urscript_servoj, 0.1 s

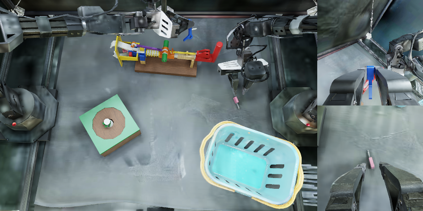R joints -44 8 38 26 78 -155, 74 -259 59, -65 -8 -76, -14 99 2, 20. L joints 26 13 14 36 -10 -66, 232 -78 219, 31 -89 -33, -74 -44 50, 11. Camera -248 -5 862, 32 2 -95, 2 -100 -2
servoj([-0.7645, 0.1334, 0.6609, 0.4491, 1.3692, -2.7041]) # right
rq_move(170) # right
servoj([0.4471, 0.2218, 0.2521, 0.6370, -0.1810, -1.1504]) # left
rq_move(211) # left

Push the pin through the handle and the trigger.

servoj([-0.7620, 0.1552, 0.6737, 0.4509, 1.3709, -2.7050]) # right
rq_move(176) # right
servoj([0.4639, 0.2442, 0.2581, 0.7518, -0.3044, -1.0920]) # left
rq_move(255) # left
